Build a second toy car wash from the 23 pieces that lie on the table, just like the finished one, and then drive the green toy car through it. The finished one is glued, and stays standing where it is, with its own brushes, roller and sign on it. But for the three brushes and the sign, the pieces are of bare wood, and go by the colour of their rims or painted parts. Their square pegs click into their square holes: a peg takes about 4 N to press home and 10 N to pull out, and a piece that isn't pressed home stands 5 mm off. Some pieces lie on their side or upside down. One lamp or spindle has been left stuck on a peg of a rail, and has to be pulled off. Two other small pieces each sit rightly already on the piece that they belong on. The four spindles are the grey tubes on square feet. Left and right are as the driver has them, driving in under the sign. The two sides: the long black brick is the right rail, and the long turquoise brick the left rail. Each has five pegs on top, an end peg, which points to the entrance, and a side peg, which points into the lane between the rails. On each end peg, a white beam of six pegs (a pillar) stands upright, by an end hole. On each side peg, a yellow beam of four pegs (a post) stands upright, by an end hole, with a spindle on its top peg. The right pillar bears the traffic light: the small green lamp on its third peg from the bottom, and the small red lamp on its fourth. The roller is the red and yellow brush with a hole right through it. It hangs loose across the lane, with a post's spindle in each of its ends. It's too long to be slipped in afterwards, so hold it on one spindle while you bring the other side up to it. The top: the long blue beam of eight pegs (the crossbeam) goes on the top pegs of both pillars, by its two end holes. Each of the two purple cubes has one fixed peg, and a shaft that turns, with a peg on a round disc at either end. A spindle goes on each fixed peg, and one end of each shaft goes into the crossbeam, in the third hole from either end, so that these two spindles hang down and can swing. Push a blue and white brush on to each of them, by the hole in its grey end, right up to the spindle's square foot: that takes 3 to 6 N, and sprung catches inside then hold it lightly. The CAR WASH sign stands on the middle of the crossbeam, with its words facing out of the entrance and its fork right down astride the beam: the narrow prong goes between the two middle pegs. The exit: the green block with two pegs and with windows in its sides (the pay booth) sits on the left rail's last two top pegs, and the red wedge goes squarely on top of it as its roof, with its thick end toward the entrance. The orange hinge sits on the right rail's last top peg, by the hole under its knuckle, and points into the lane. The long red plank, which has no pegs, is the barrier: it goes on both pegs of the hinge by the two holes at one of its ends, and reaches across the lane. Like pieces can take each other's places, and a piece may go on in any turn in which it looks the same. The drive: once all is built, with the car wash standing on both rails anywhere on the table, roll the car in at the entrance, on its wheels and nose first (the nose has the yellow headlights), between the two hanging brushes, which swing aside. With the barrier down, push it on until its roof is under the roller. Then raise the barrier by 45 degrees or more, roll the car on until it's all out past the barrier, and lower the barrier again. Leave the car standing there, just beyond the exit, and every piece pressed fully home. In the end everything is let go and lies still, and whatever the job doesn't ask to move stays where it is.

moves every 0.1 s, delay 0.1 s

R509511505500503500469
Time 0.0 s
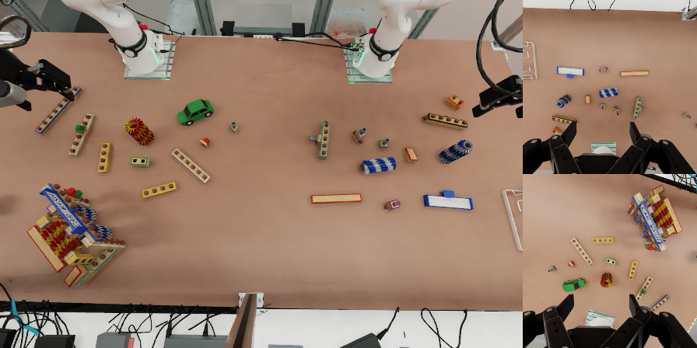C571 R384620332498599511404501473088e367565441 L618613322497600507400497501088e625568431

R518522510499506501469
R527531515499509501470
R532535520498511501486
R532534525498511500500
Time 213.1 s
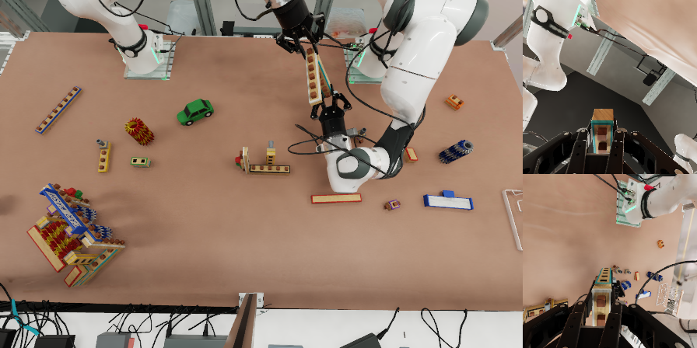C571 R536643391550586491586450504032e394571443 L554676390487483598413549497032e602610391

hold
R500502500
R501502500
R501503500
R502503500
R501503500
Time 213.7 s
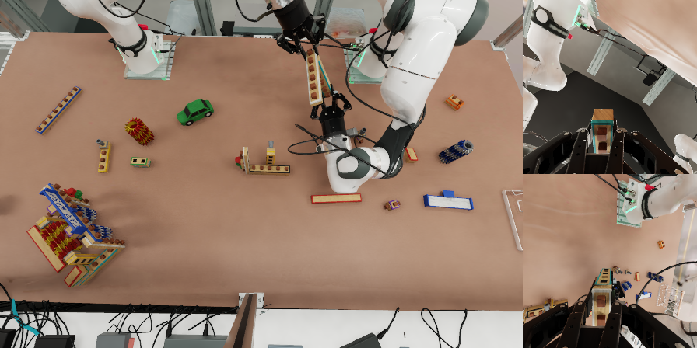C571 R536644391550586491586450504032e394571443 L554676390487483598413549497032e602610391

R501502500
hold
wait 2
R501504500 L499496501
R502508501 L498493501501500500490
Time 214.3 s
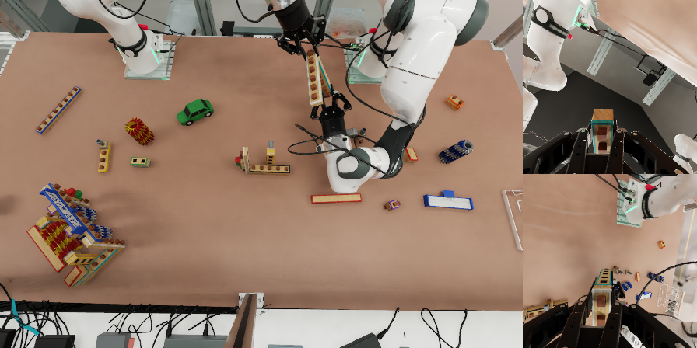C571 R536645391550586491586450504032e394571442 L554676390487483598413549497032e602610391

R503511501 L497491501
R503515501501500501490 L495488501502500501490
R503518502 L494485502
R504521502 L493482502503500502490
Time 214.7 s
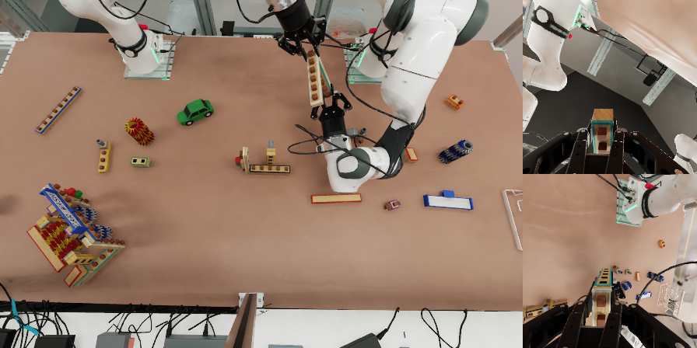C571 R537646391550586490586450504032e395571442 L555676390487483598413549497032e602610391

R502519502 L493482501503499502490
R502519502 L492482501503499502490
R502519502 L492482501503499501490
R502519502 L492482501503499501490
R502519502 L492482501503499501490
R502519502 L492482502503499501490
R502519502 L492482502503499501490
R502519502 L492482502503499501490
R501513501 L494487501
R500509501 L496492501502499501490
R500506500501500500490 L497495500501499500490
R500505500 L497495500
R499502500 L498498500
R499500500 L499501500
R498497499500500500490 L500504500500499499490
R497494499 L501506499
R497492499499501499490 L502508499
R497492499 L502508499
R497492499 L502508499
R497492499 L502508499
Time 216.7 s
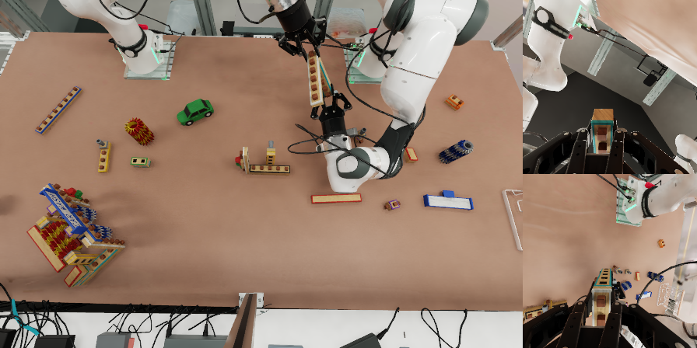C571 R537646391550586490586450503032e395571442 L555676390487483598413549497032e602610391

R497492499 L502508499
R497492499 L502508499
R497492499 L502508499
R497493499 L502508499
R496493499 L501509499
R496494499 L501509499
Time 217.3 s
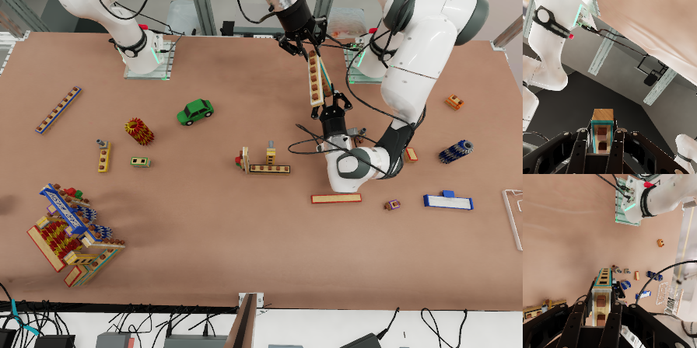C571 R538645391551585490586449503032e395571442 L555675390488482598413549498032e602610391

R496495499 L500510499
R495496500 L500511499
R495496500 L500511499
R495496500 L500511499
R496497500 L499509499
R497498500 L498508499
R499499500 L498506499
R500500500 L497504500
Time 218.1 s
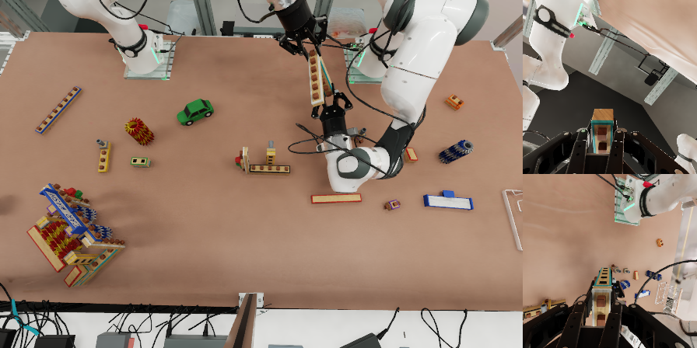C571 R538644391551585489586449503032e395571442 L555675390488482598413549498032e602610391

L497504500
L497504500
R500501500500500500526 L497504500
R500501500500500500526 L497505500
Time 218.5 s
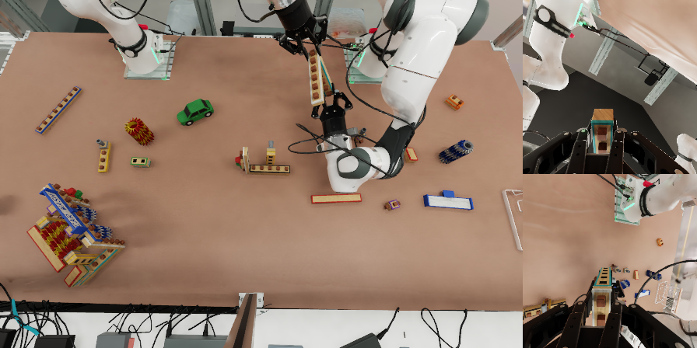C571 R538644391551585489586449503032e395571442 L555675390488482598413549498032e602610391

R500501500500500500526 L497505500
R499503501501500501520 L497504500
R499509503502499501506 L497502501
R500513503502499502500 L498500501
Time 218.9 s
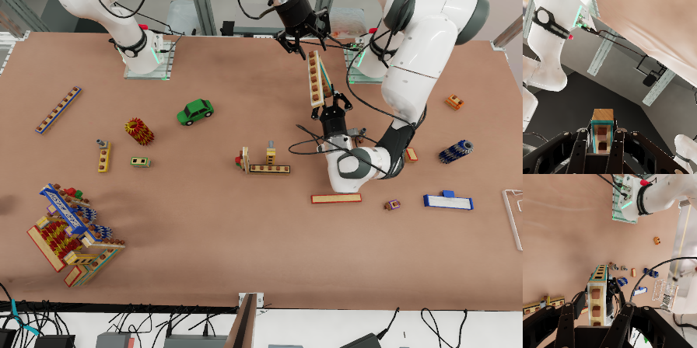C571 R538641390553584487585447504058e394571443 L555676390487483598413550497032e602610391

R500514503502499502500 L498499501
R501512503 L498498500
R502508502 L498498500
R503504501 L498498500
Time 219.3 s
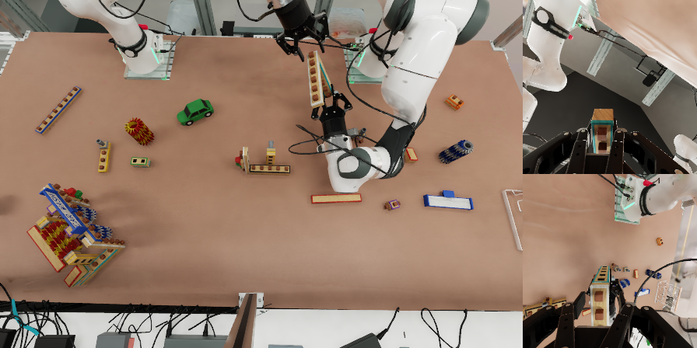C571 R537644391551585488586449503058e394571443 L555676390487483598413550497032e602610391

R502500501 L498498500
R502498500 L498498500
R502497500 L498498500
R502497500 L498498500
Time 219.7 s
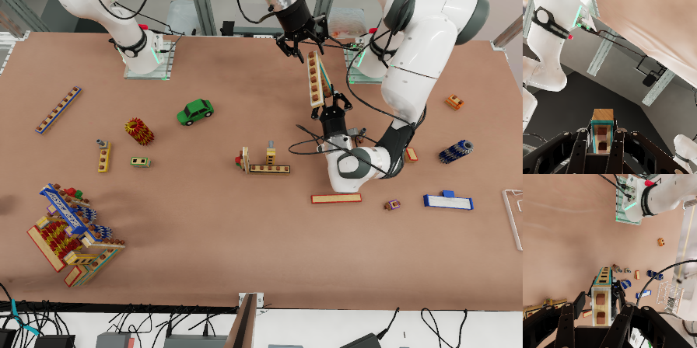C571 R537645391551585489586449503058e395571442 L555676390487483598414550497032e602610391

R502497500 L498498500
R502497501 L498499499
R502498501 L499499499
hold
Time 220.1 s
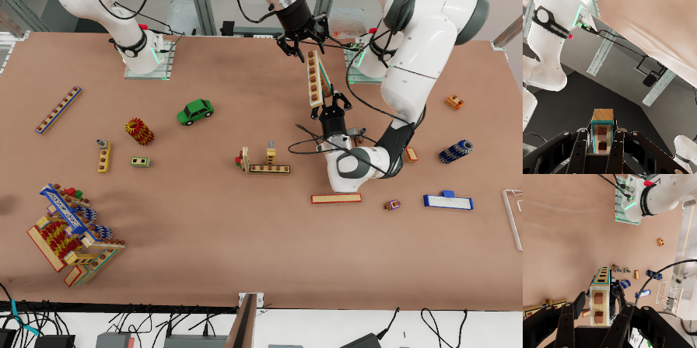C571 R538644391551585489586449503058e395571442 L555676391487483598414550497032e602610391

hold
hold
hold
hold
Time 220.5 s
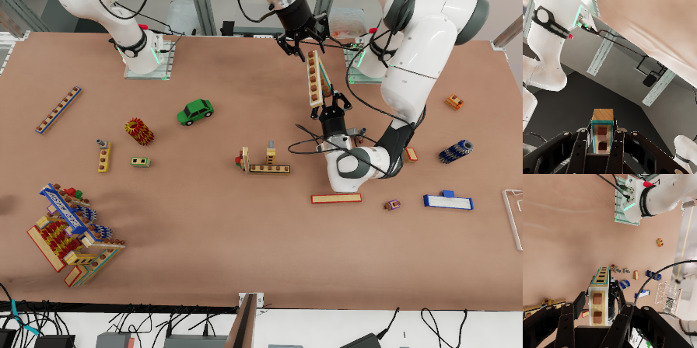C571 R538644391551585489586449503058e395571442 L555676391487483598414550497032e602610391

hold
hold
R491489501501501500500
R483476502502503500500
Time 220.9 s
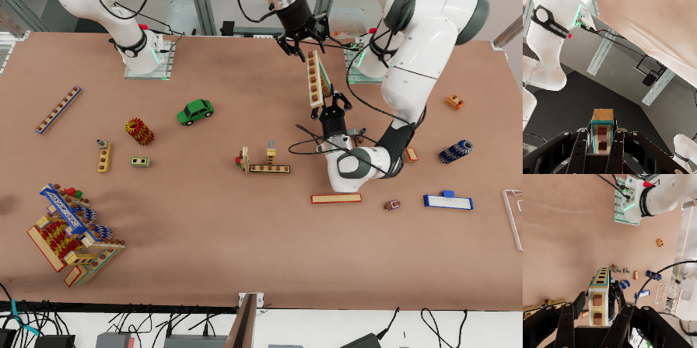C571 R538644391552585489586448503058e394571443 L555676390486483598414550497032e602610391

R481475502501503500500
R467483497503508501500
R456495494505512502500
R450506492506515502500
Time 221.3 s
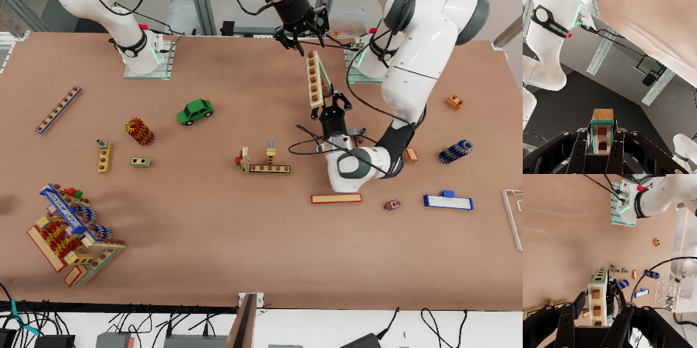C571 R534639391552585491585448497058e392569445 L555676390486483598414550497032e602610391

R444514489506518503500
R440517489507520503500
R443516491506519502500
R441515490506520502500
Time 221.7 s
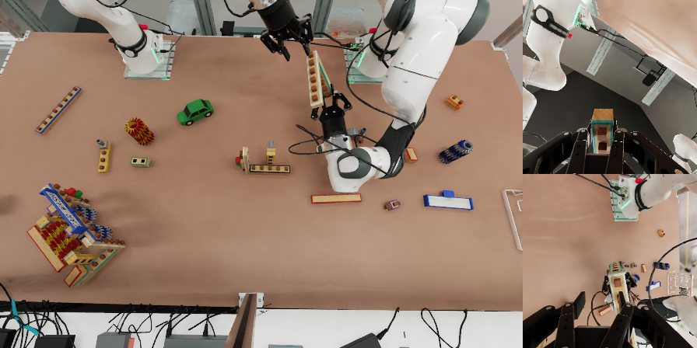C571 R523643388548587491585451481058e387567448 L555676390486483598414550497032e602610391

R440515490506521501500
R444514490505520501500
R443514489505521500500
R442515489505521500500
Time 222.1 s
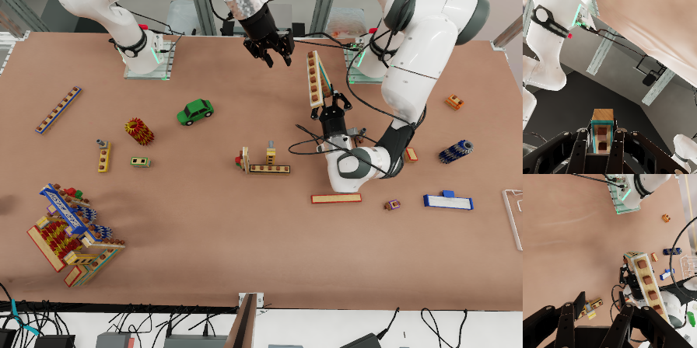C571 R510648385545589490581455463058e382565452 L555676390486483598414550497032e602610391

R444514489505520500500
R443514489504521500500
R442514489504522500500
R445513490504521500500
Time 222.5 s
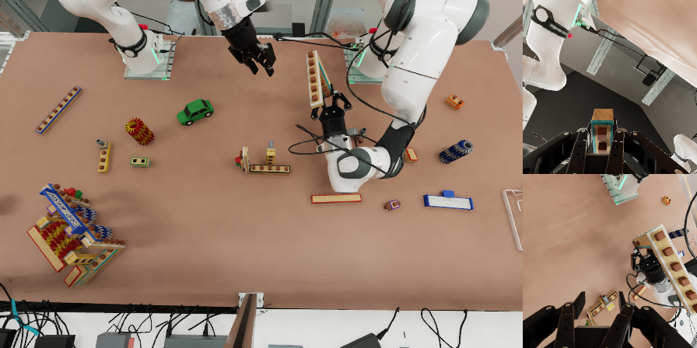C571 R498653381542590489574459447058e377564455 L555676390486483598414550497032e602610391

R443513490504521500500
R442513490504522500500
R445513490504521500500
R444513490504521500500
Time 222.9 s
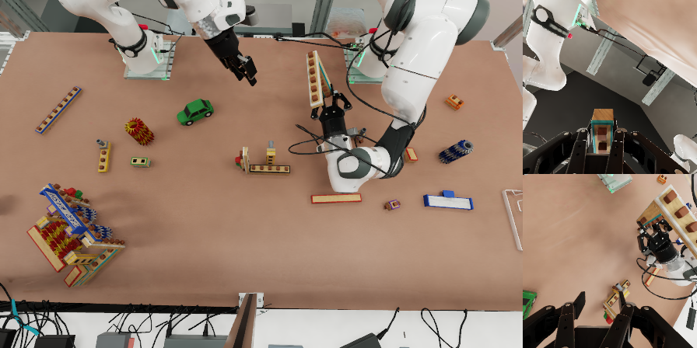C571 R486658378539591488564464432058e374563459 L555676390486483598414550497032e602610391

R443514490504522500500
R446513490503521500500
R445513490503521500500
R444513491504522499500
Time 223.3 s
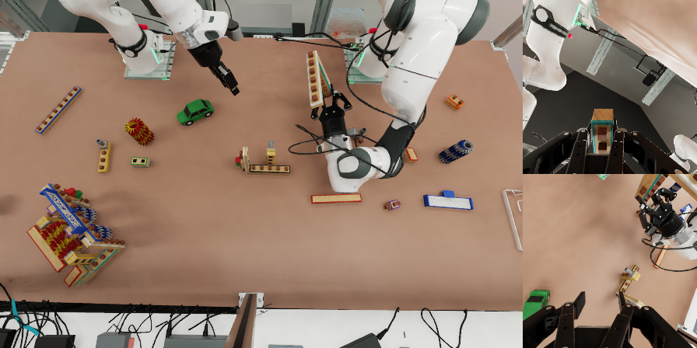C571 R474663374536592487552469420058e371563461 L555676390486483598414550497032e602610391

R446512492503521499500
R445513491503522499500
R444513492503522500500
R447513493503521500500
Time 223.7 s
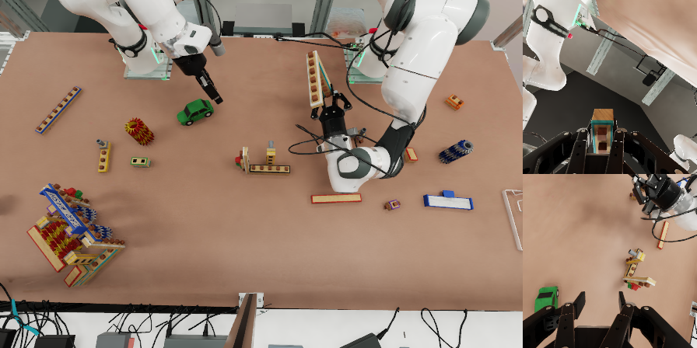C571 R461668370533593486536474411058e369562463 L555676390486483598414550497032e602610391

R446513492503521500500
R445513492502522499500
R447512493502521499500
R446513493502522499500
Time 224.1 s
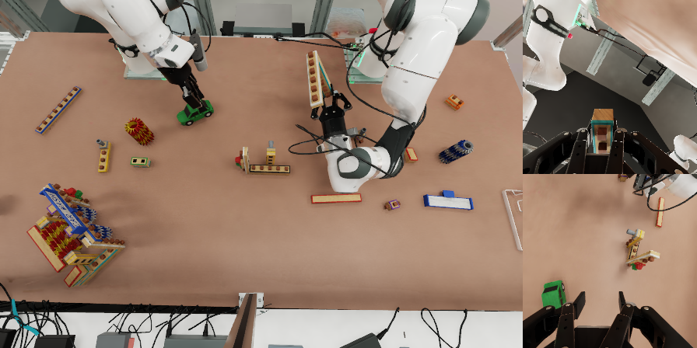C571 R449673367531594485520479404058e367562465 L555676390486483598414550497032e602610391

R445513494502523500500
R448512494502522500500
R447513494502521500500
R446513493501522500500
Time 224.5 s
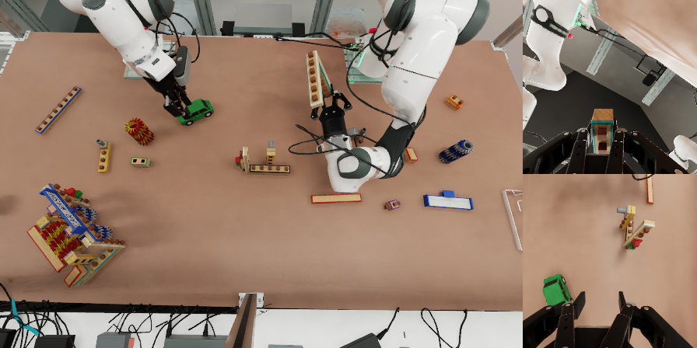C571 R437677363528595485502483401058e366562465 L555676390486483598414550497032e602610391

R448513494501521500500
R447513494501521500500
R446514495501522500500
R449513495501521500500
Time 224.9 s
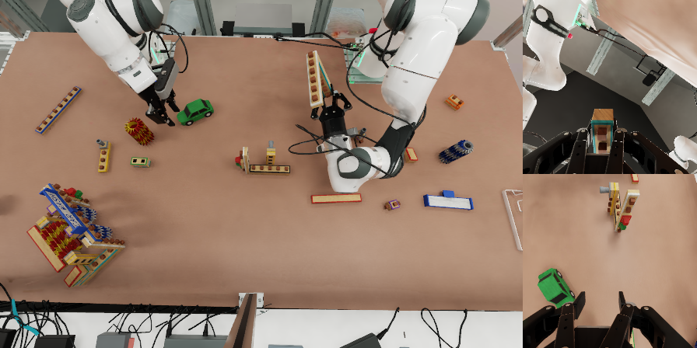C571 R424682360525595483484487402058e366562465 L555676390486483598414550497032e602610391

R448514495501521500500
R448515494501522500500
R451515494501521500500
R450517494501521501500
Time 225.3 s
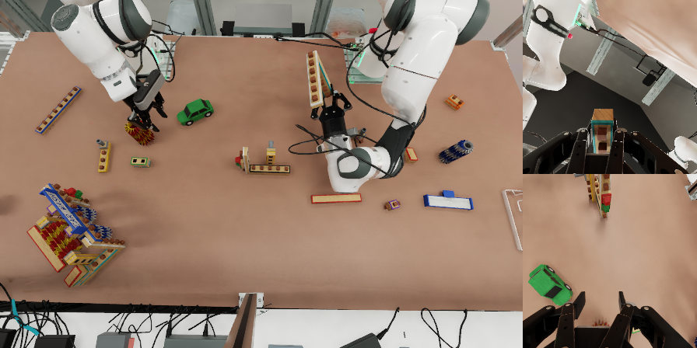C571 R411686357523596482465490407058e365562464 L555676390486483598414550497032e602610391

R449519493501521501500
R452519493501520501500
R450521492501520501500
R449521492502521501500
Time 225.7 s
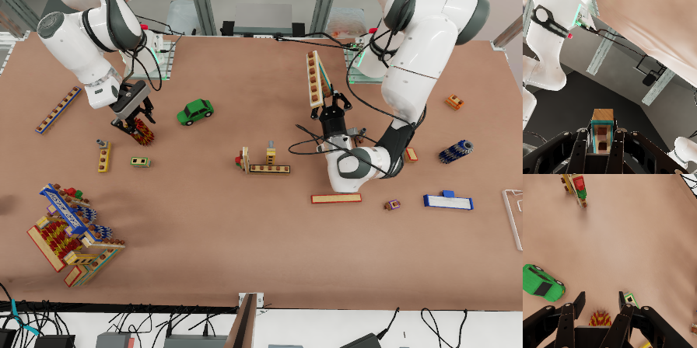C571 R399690354520596480449493414058e365562462 L555676390486483598414550497032e602610391

R452520493502520501500
R451521492501521501500
R450521492501521501500
R453520492501520501500
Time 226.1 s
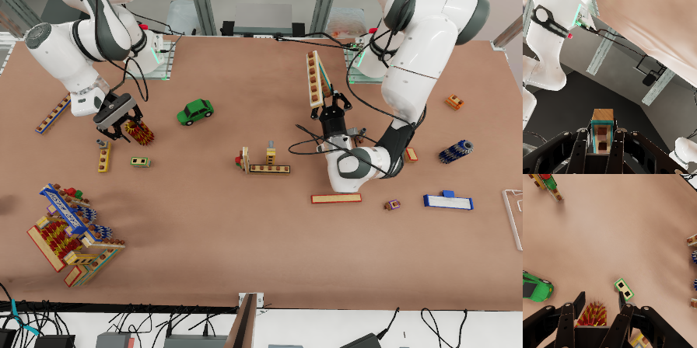C571 R387695350517596479434495425058e365563457 L555676390486483598414550497032e602610391

R452520493501520501500
R451520491501521501500
R454518491501520501500
R453518489501521501500
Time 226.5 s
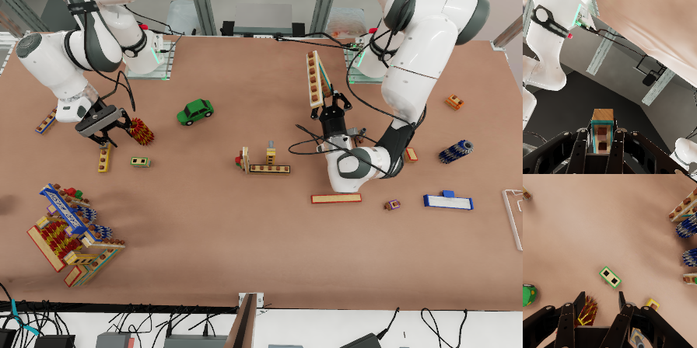C571 R374700348514597478421497439058e364563451 L555676390486483598414550497032e602610391

R452519488501521500500
R455518489501520500500
R454521489501520500500
R455523488500521500500
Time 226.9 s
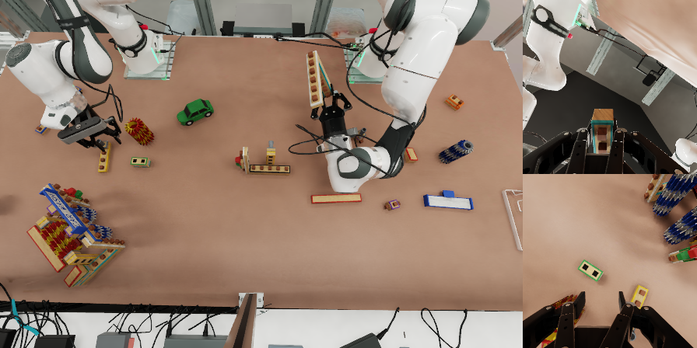C571 R362705345510597477411498454058e363565444 L555676390486483598414550497032e602610391

R459523489500521500500
R459526489500521500500
R460527490500521500500
R461527491500520500500
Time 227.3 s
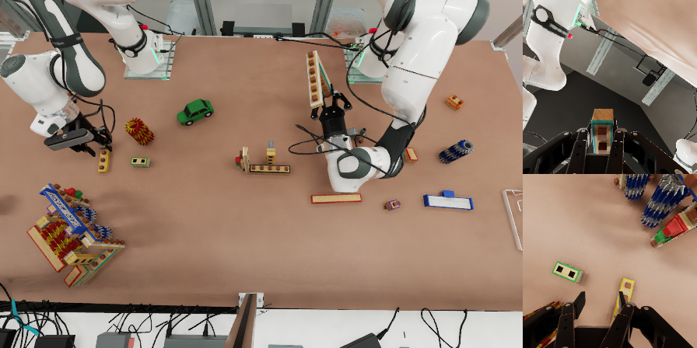C571 R351712341507597476404500471058e362567436 L555676390486483598414550497032e602610391

R471520494500515500500
R476519494499513500500
R481516495499512500500
R483515495498511500500
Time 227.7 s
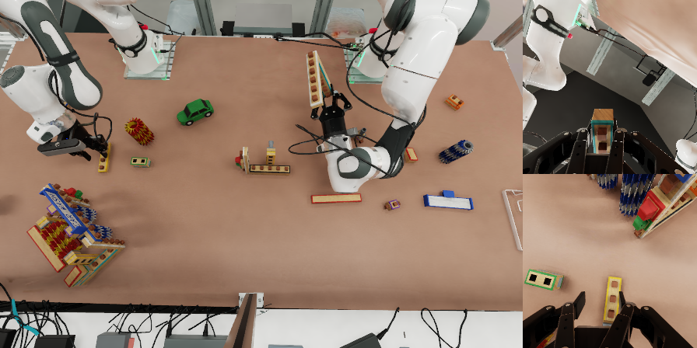C571 R344718339505597476401501484058e361570428 L555676390486483598414550497032e602610391

R484514496499509501500
R487511498499507501500
R489510498499505501500
R492508499499504501500
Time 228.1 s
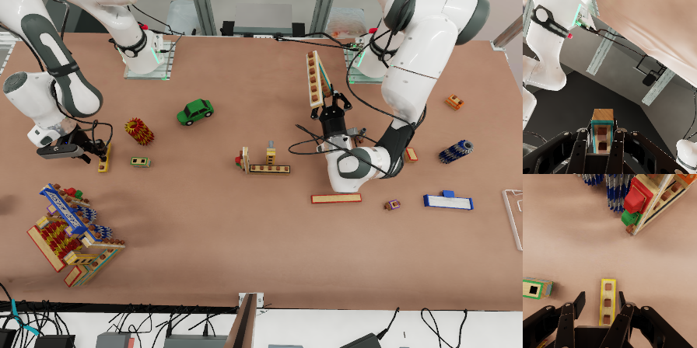C571 R342722338504597476401501490058e361573423 L555676390486483598414550497032e602610391

R493508499499503501500
R493509499
R493509499
R493507500
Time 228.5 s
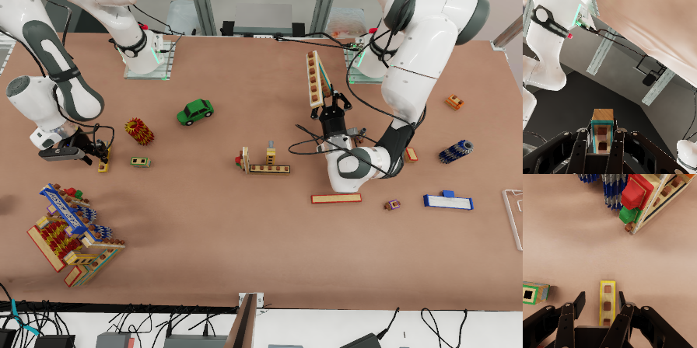C571 R342725337504597476400502491058e360574421 L555676390486483598414550497032e602610391

R492504500
R492502501
R492500502
R493499502
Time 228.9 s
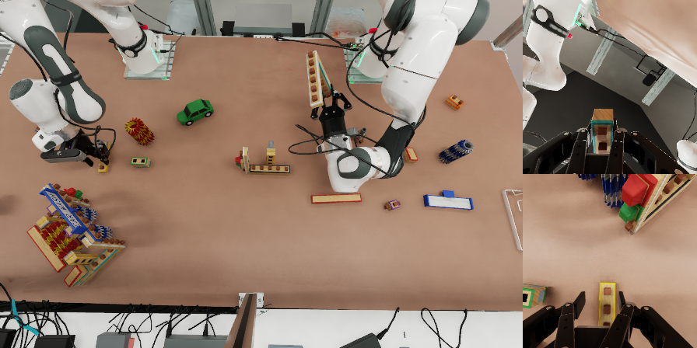C571 R342726337504597476400502491058e360575419 L555676390486483598414550497032e602610391

R493499503
R494499503
R496500504
R498500505
